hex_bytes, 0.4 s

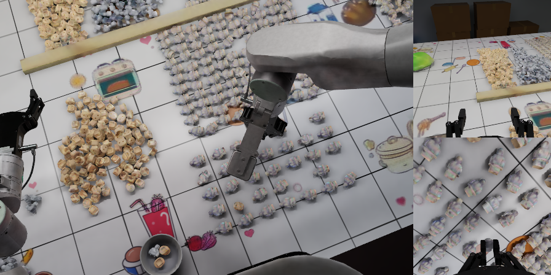R 109 833 333, 1 100 -1, -92 1 40, 11. L -353 721 349, -18 27 95, 98 -1 19, 70. Camera 877, 0 93 36, 100 0 0

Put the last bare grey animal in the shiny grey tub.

8758207D97FF7FE80AFFF800800800800800800000
